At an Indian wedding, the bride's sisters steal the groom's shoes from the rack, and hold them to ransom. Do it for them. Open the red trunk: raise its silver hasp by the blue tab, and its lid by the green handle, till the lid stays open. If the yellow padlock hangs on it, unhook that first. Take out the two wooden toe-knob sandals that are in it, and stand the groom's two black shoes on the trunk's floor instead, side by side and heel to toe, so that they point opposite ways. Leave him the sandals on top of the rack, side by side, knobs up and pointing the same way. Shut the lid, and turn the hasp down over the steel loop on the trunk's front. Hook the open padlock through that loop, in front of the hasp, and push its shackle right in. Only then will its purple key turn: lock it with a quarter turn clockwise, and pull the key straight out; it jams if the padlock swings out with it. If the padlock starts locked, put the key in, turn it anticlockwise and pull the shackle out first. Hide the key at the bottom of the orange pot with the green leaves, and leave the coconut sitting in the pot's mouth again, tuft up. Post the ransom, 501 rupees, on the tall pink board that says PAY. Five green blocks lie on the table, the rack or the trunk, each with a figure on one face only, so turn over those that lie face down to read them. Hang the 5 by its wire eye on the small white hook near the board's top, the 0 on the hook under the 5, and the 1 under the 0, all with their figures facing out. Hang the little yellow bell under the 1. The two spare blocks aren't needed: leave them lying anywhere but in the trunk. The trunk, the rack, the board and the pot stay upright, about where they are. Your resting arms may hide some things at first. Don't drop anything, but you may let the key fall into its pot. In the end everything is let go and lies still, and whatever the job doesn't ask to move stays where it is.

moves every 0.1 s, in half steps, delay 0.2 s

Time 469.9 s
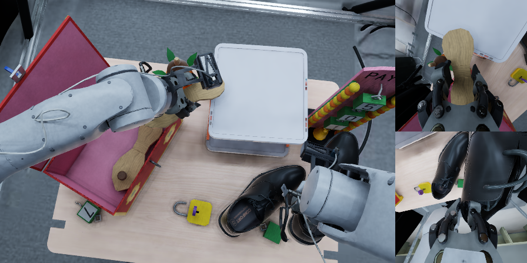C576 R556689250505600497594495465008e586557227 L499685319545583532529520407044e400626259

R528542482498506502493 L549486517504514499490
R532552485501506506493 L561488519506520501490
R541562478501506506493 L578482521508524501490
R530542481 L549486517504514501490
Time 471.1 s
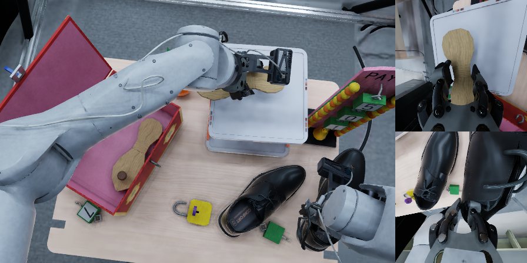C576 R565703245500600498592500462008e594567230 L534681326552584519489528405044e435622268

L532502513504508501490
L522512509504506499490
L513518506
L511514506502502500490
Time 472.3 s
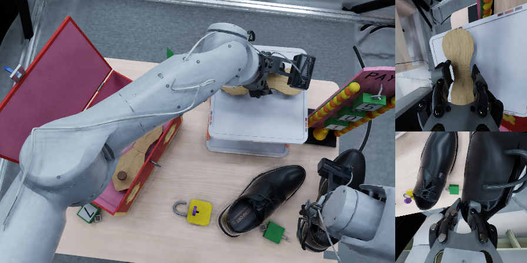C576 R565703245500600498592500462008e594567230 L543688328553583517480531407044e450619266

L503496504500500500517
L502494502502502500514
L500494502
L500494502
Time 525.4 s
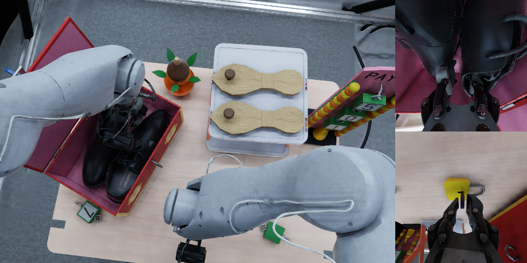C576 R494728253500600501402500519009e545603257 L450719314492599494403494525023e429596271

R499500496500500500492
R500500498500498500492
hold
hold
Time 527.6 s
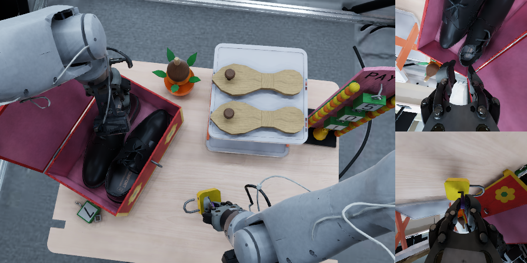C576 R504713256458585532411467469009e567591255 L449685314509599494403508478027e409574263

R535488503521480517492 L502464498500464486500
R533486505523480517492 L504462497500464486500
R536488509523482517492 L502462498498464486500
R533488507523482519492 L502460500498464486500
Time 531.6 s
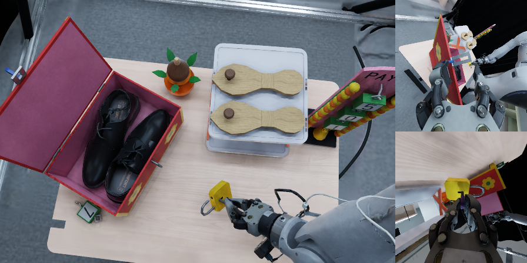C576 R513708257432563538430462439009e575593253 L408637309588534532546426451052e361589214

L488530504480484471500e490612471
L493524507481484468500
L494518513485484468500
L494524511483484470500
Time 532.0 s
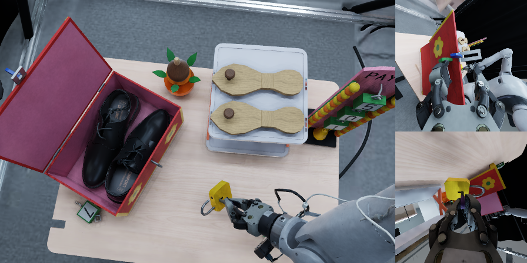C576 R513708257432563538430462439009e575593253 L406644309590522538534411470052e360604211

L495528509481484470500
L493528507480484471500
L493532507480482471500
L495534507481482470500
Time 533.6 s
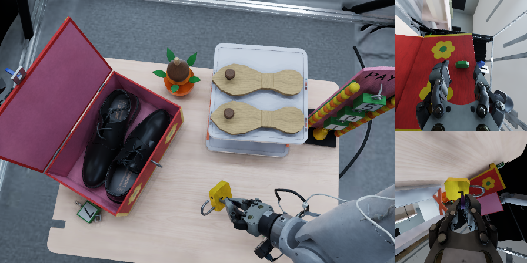C576 R513708257432563538430462439009e575593253 L403660314578493562484402509052e365628204

L498496502
L498496502
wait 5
L519492503
L539486506
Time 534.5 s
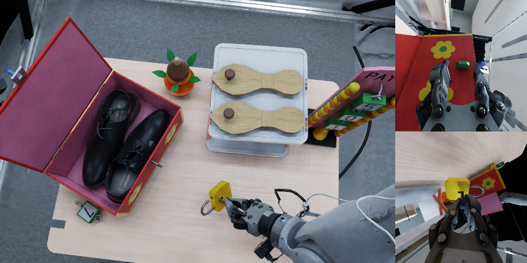C576 R513708257432563538430462439009e575593253 L404660314578492562483402509052e365629204

L544486512
L535492515
L520496511500502500474
L510498502500502498474
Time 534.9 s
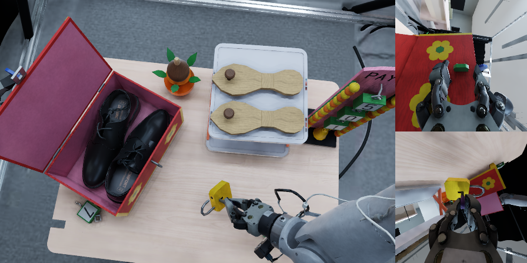C576 R513708257432563538430462439009e575593253 L410658317578492562483402509052e365629205

L502500500500500500483
L500494502502500500489
L500494502502500500489
L500494502502500500488
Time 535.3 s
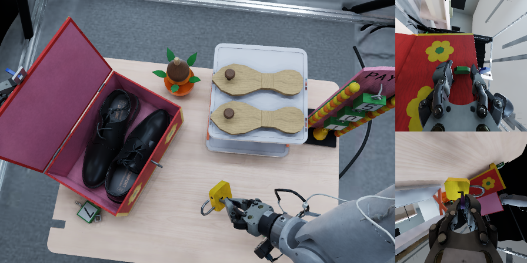C576 R513708257432563538430462439009e575593253 L411658317578493562483402510038e364628205

L521490491510500513490
L541484478516500528490
L554484470519502534490
L556488468519502534490e483446480
L556494468517502534490e487454482
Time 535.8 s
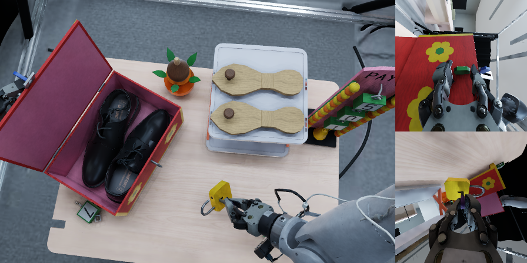C576 R513708257432563538430462439009e575593253 L417657314579499562499400500038e362622203

L556498466517502532490
L556504466519502532490
L556508466519502532490
L554514466517500532490
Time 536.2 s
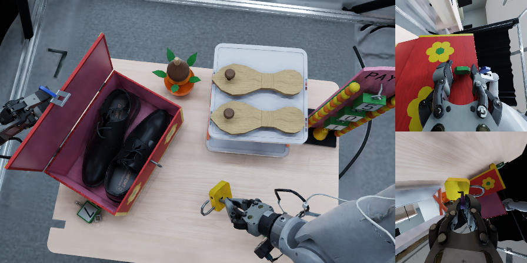C576 R513708257432563538430462439009e575593253 L429657307577511562526405484038e360615198

L554516466517500532490
L552522468517500532490
L550526468517502532490e497490496
L548530471517500532490e497484507
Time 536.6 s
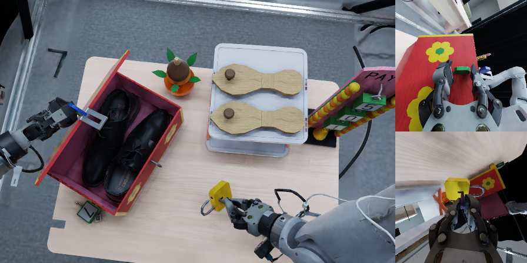C576 R513708257432563538430462439009e575593253 L438660302574519564545415473038e360614195

L548534471517500534490
L544538471517500534490
L540542472517502532490
L539546474515502532490
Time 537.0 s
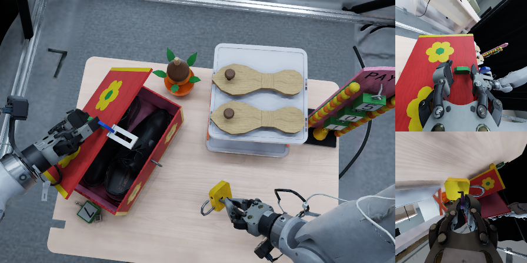C576 R513708257432563538430462439009e575593253 L447666297568527568564433463038e360613197

L537550476515502534490
L533552479517500534490e511556494
L530554481517500532490
L526554484517498532490
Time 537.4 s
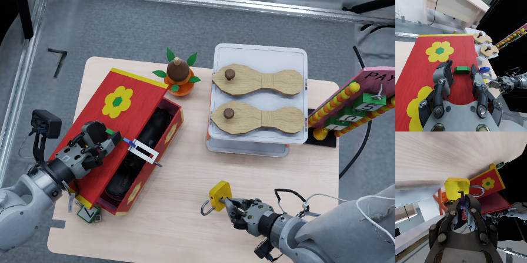C576 R513708257432563538430462439009e575593253 L454675293561534572578456455038e361616201

L520552487515498530490
L513536492509498517490
L509532495506500513490e516536487
L507530495509500517490
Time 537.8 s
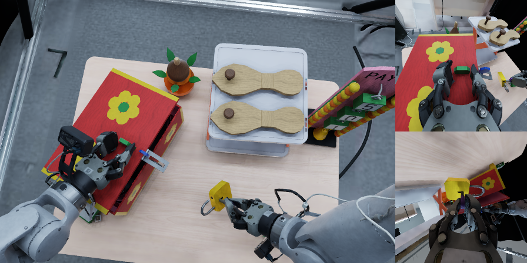C576 R513708257432563538430462439009e575593253 L458684291553537576585477452038e364628198

L505528495508500515490
L506520497506500511490
L504518497505500509490
L502516498505498507490
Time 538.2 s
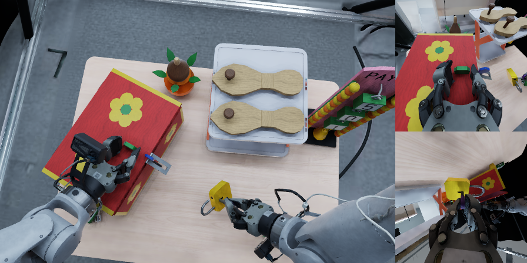C576 R513708257432563538430462439009e575593253 L459690290549539578586490450038e367634197

L502514498505498507490
L502514500505500507490
L502514500505500507490
L502514500503500510490
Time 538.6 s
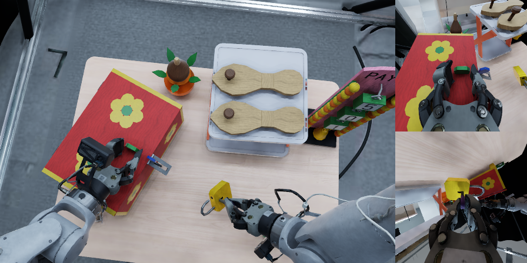C576 R513708257432563538430462439009e575593253 L460692290547538579587496450038e368636196

L502512498501500506490
L499512496498500502517
L499512494498500500517
L497510496498500502513
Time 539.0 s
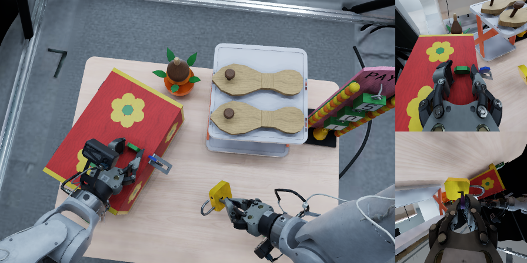C576 R513708257432563538430462439009e575593253 L460693290546538580587500450040e369637197

L495508497
L495508497
L497508496
L497508496
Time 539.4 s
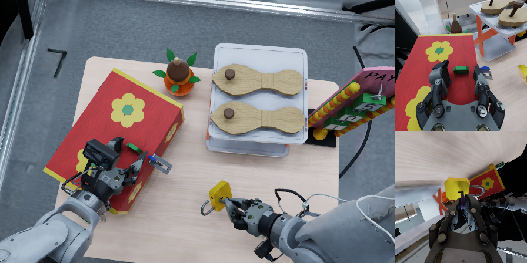C576 R513708257432563538430462439009e575593253 L460693290546537580587500450053e368635197

L497508496
L497508496
L497508496
L497508496
L497508496
L497508496
L497508496
L497508496
L497508496
L497508496
L497508496
L497508496
L497508496
L484486474
L473464451
L485454454501516504500
L497456468501530510500
L499458480502534514495
L505456481500536516495e480394554
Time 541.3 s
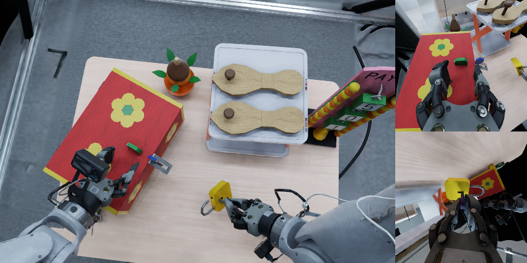C576 R513708257432563538430462439009e575593253 L456687282551541575582503443053e363621200

L508460483500536516494e491390562
L512462484500536514500
L510466486500538514495
L513468490500538514500e526396565
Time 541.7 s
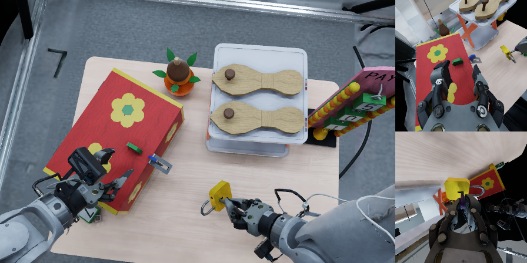C576 R513708257432563538430462439009e575593253 L457681278563549560565510424047e360600211

L513472494500536516494e529410556
L517480491498538516500
L514486498498536514495
L513486504500534514500
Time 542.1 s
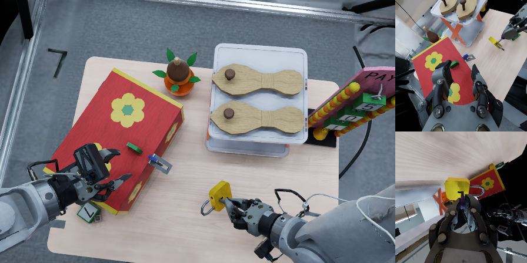C576 R513708257432563538430462439009e575593253 L460676274571557541541514410040e364583221

L515494506500536514495
L517498508500536514500
L518506512498536514495e540472563
L518510510496536515500e551468571
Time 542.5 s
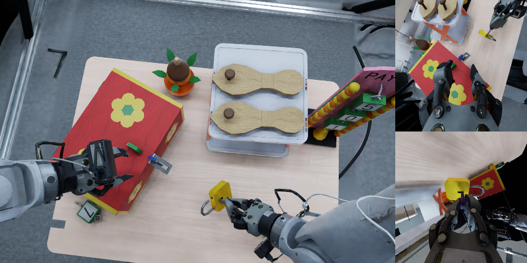C576 R513708257432563538430462439009e575593253 L462676275572565522516515403035e369578228

L518516512496536515500
L518520512496536515500
L518526513496536515500
L518528513494536517500
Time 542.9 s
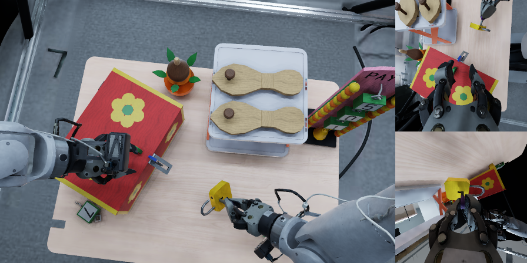C576 R513708257432563538430462439009e575593253 L464679277568574502489513401032e379573241

L516528512494532515500
L514524512496528513500e549512547
L511522508496522511500
L511510504497512505500
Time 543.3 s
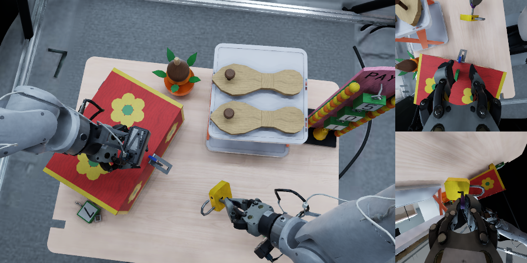C576 R513708257432563538430462439009e575593253 L466685280557581485467506406032e390572252

L508508501497510505500
L506510499497512505500
L508510501499514504500
L506512501497512505500
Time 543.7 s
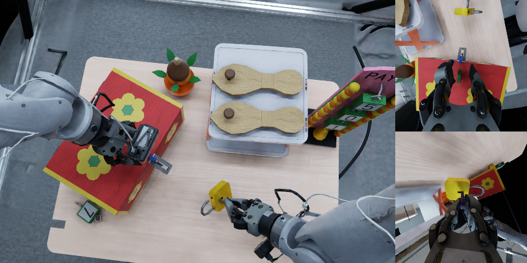C576 R513708257432563538430462439009e575593253 L467687281552583479459503409032e396574257

L508512501497512507500
L506510501497512507500
L506504499498508502500
L506500497
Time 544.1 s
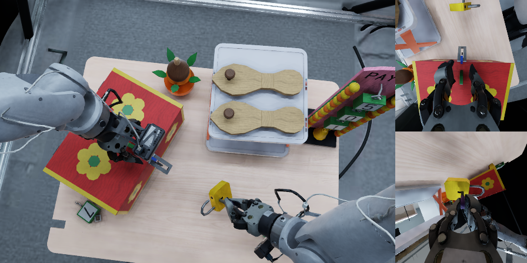C576 R513708257432563538430462439009e575593253 L467689282546585474451500413032e400575260

L503498495
L503498495
L505498495
L505498495
L503498495
L503498495
L503498495
L503498495
L503498495
L503500495
L501500496
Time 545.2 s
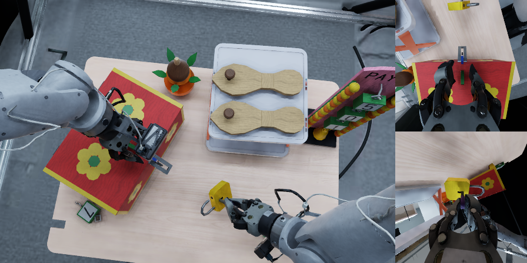C576 R513708257432563538430462439009e575593253 L468690282546585474451500413032e402576261

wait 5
L511514490
L522528483
L518522483
L512518488
L513522494
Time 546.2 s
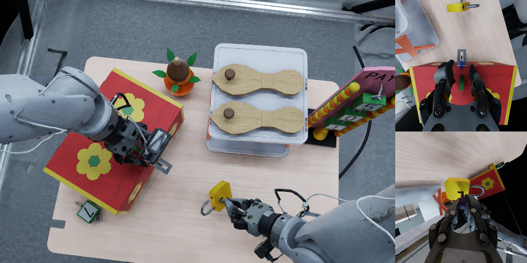C576 R513708257432563538430462439009e575593253 L470693279546585473450499413032e403577262

L511518494
L504508499500500500468
L501502504500500500468
L501500504500500500481
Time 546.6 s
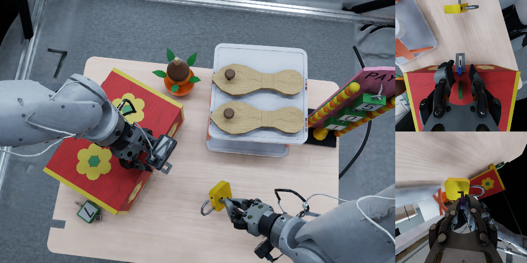C576 R513708257432563538430462439009e575593253 L472696278546585473450499413019e405579263

L498502498500500500494
L498502498500500500494
L498502498500500500494
L500502498508500515494
L501504496515500530494
L501504496519502536494
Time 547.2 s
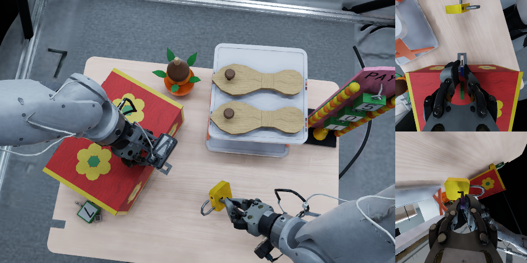C576 R513708257432563538430462439009e575593253 L472696279541588477451500413006e408576264

L501504496519502534494
L501504496519502534494e555474502
L501504496519502536494e559480501
L501504496519502536494
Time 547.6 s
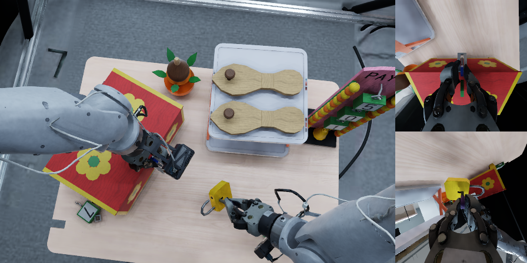C576 R513708257432563538430462439009e575593253 L473697279521597488451500413006e418571264

L501504496519502536494
L502506498519500534494
L502506498519500534494
L502506498519502536494
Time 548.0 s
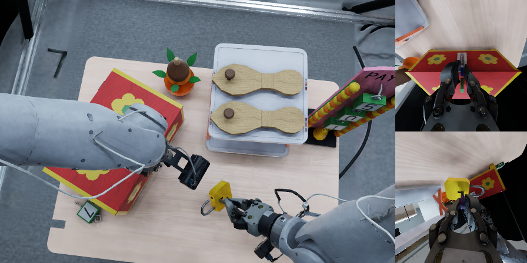C576 R513708257432563538430462439009e575593253 L472698279496600502451500413006e433568264

L502506498517502536494
L502506498517502534494e572528495
L502508498519500534494e563538499
L502506498511500521520
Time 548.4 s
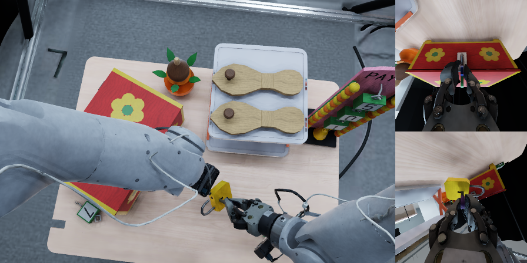C576 R513708257432563538430462439009e575593253 L472699279471595516450500413006e448570262

L502504498503500506520
L502500500500500500516
hold
hold
